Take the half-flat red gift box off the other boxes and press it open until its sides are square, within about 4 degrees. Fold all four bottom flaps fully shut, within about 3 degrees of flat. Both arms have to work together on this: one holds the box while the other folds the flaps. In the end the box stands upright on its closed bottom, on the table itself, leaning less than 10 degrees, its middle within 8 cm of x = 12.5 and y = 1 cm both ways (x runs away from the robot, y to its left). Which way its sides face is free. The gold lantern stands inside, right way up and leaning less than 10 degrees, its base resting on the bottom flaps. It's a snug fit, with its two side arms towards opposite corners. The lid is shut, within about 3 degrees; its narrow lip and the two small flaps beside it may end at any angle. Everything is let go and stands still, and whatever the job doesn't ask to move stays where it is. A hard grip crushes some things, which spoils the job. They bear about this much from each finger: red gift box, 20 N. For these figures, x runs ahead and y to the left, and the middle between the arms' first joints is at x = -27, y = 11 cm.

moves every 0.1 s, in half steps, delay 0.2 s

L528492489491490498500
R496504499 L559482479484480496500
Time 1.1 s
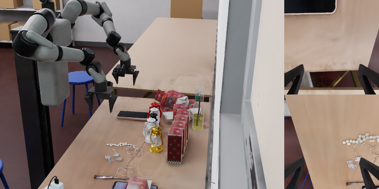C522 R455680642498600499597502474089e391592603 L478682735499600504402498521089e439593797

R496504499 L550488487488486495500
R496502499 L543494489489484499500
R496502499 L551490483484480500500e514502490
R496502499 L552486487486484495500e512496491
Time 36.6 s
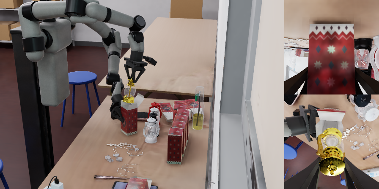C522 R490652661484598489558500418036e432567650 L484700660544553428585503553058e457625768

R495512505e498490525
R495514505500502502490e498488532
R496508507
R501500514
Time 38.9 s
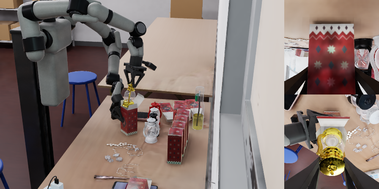C522 R489659663484598487555498416036e433568655 L484700660544553428585503553058e457625768

R508504506505500495490
R507496502505500488490
R502498500509500485490
R497496495510500483490
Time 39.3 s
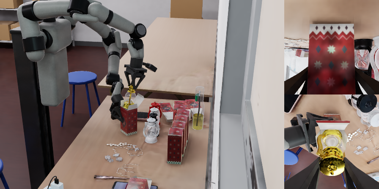C522 R490661663487598489555498416036e433567655 L485701660544554428585502553058e457625768

R496496491512502483490
R493496489512502481490
R493496489510502483490
R494496491507500486490
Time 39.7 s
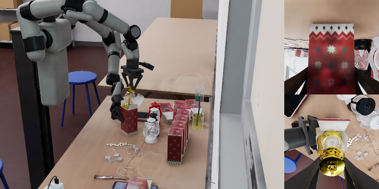C522 R487661662497600496554499416036e428563650 L485701660544554428585502553058e457625768

R496498493507500488490
R497498495507500488490
R499498494506502490490
R501502496502502493490
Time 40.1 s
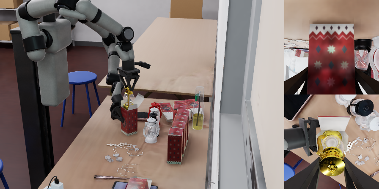C522 R486662661505600501555499416036e423561645 L485701660544554428585502553058e457625768

R501504498500500498490
R504504499
hold
hold
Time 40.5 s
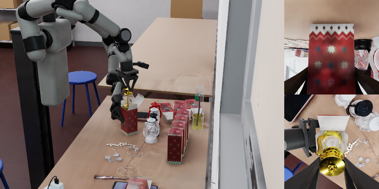C522 R485662660507600502554498416036e422561643 L485701660544554428585502553058e457625768

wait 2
R502506500
R504512499
R506516499
R507518502
R504522501
R502524501
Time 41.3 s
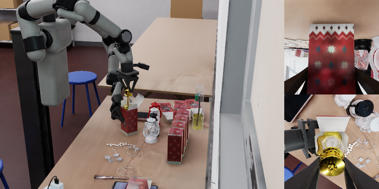C522 R486664661507600502554498416036e423562643 L485701660544554428585502553058e457625768

R502526500
R502526500
R502526500
R500526500
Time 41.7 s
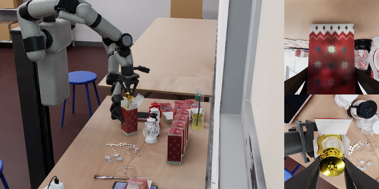C522 R486669661507600502554498416036e425564643 L485701660544554428585502553058e457625768

R500528498
R500528498
R500528498
R500526498
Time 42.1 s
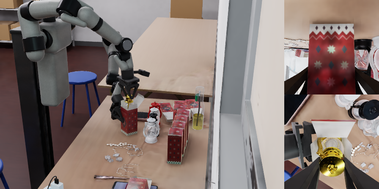C522 R486673661507600503554498416036e427567642 L485701660544554428585502553058e457625768

R500528498
R500528498
R500528498
R500526498
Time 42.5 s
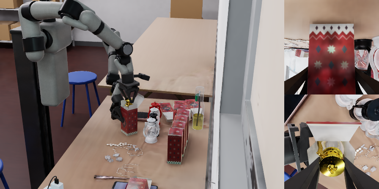C522 R486678661507600503554498416036e428570642 L485701660544554428585502553058e457625768

R500524498
R500522498
R500518498
R500512498
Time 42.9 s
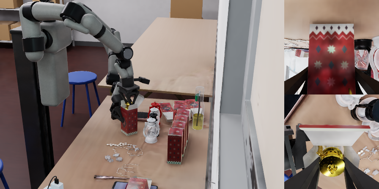C522 R486682661507600503554498416036e430572642 L485701660544554428585502553058e457625768

R500512498
R500512498
R500516498
R501514498
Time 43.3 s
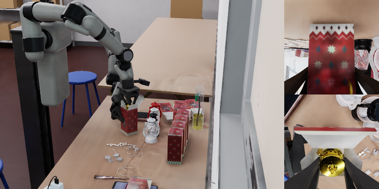C522 R486684661507600503554498416036e431573642 L485701660544554428585502553058e457625768

R500512498
R500506498
R500504498
hold
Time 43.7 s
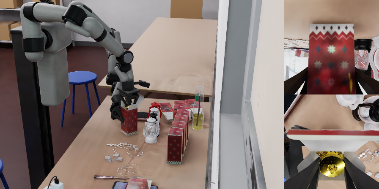C522 R486685661507600503554498416036e431575641 L485701660544554428585502553058e457625768

hold
hold
hold
R500500498500500500514
R500500500500500500506
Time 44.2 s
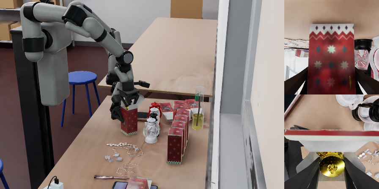C522 R486686661507600502554498416036e431575641 L485701660544554428585502553058e457625768

hold
hold
hold
hold
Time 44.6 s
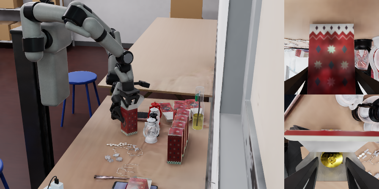C522 R486686661507600502554498416043e431575642 L485701660544554428585502553058e457625768

hold
R500492498
R500484500
R500478498498502509500
R498472500496504516500
R505482503497504511495
R505492513500502502495
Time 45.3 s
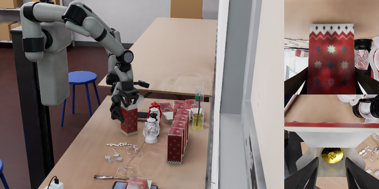C522 R485684659501600499553499416042e432574642 L485701660544554428585502553058e457625768

R498514509502502501492
R499526504502500501492
R500530506502500501492
R499526504502500501492
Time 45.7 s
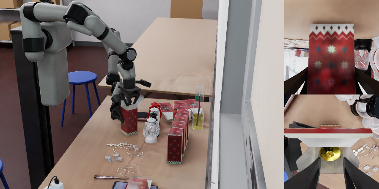C522 R486685660501600500553499415031e433575644 L485701660544554428585502553058e457625768

R500516500500500500492
R500510500500500500494
R500504500
hold
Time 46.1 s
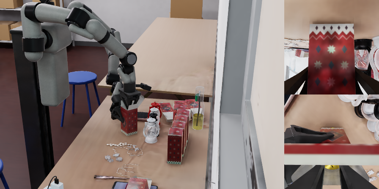C522 R486688661500600500553500415022e434576644 L484701660544554428585502553058e457625768

R500472500
R498442500
R500420502500500500495
R508414500500502498495e471456493
R505418505502502500492e473462492
R500422502502502500493
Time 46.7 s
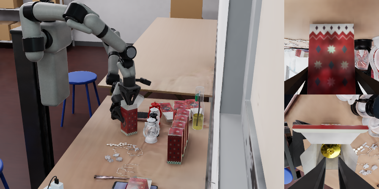C522 R486677660501600499553499415016e431571644 L484701660544554428585502553058e457625768

R501450496500502500494
R502476501
R499494504
R497498503
